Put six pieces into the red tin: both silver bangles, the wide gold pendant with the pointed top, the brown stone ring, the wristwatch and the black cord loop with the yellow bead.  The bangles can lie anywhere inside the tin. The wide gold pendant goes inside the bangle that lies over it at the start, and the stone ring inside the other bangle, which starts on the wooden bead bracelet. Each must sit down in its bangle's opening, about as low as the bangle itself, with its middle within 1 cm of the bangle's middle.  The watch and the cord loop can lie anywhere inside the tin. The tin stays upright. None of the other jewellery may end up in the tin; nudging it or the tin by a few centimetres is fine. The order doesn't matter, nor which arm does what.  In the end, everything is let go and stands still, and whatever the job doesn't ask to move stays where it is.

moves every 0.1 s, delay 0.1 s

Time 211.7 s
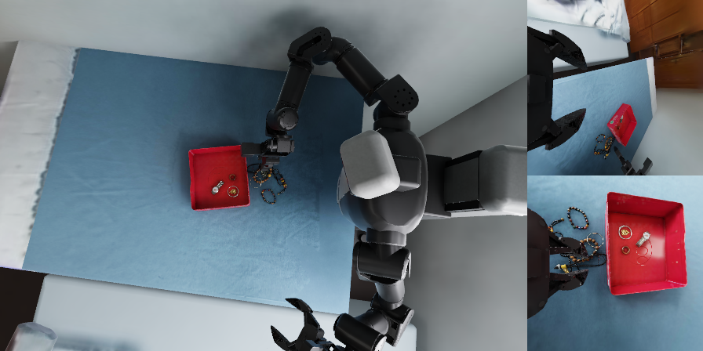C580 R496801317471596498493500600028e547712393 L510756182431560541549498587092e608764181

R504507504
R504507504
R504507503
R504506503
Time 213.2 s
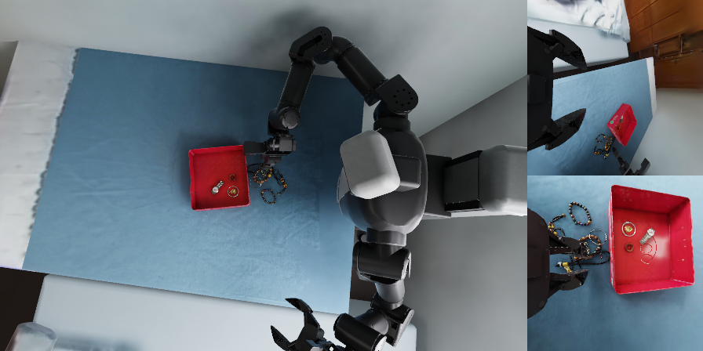C580 R498804319471596498493500600028e548714395 L510756182431560541549498587092e608764181

hold
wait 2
R497509500500500500484
R494517500499500500484
R495518501500500500488
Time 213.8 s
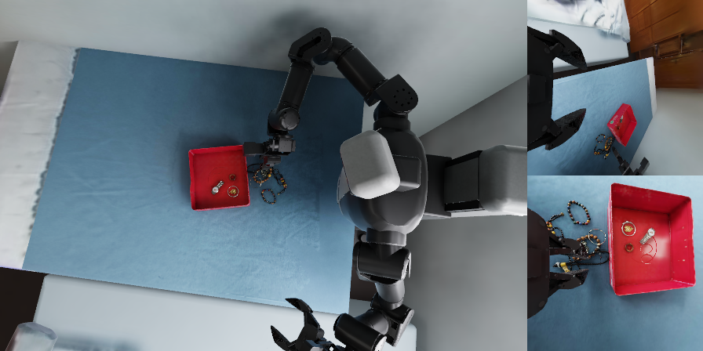C580 R497807318471596497493501600017e548715394 L510756182431560541549498587092e608764181

R496515502500500500495
R498508500
R500504501
R500501500500500500488
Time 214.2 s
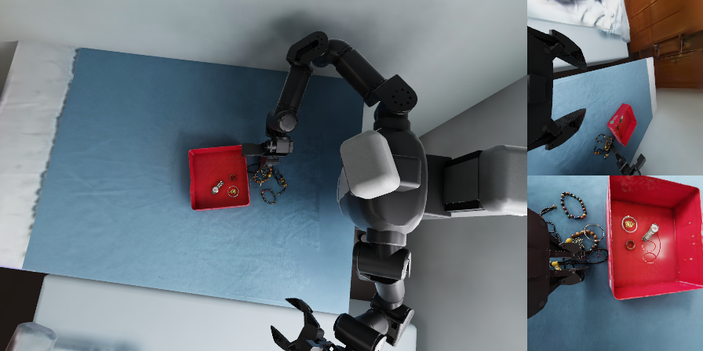C580 R496811319471596497493501600013e547717393 L510756182431560541549498587092e608764181

R500500500500500500488
R500500500500500500493
hold
hold
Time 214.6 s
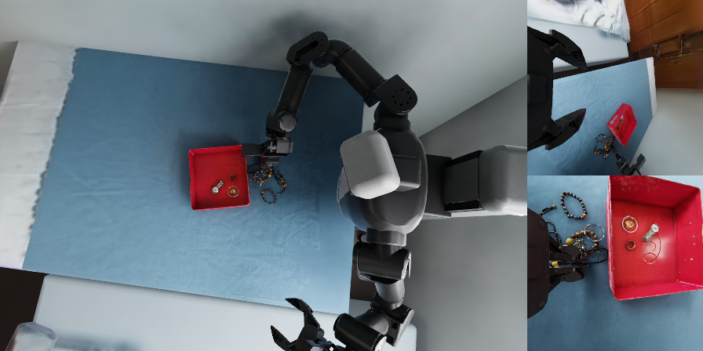C580 R496811319471596497493501600004e547716394 L510756182431560541549498587092e608764181

hold
R504490501
R509480501
R508468501
R506462500
R501474500
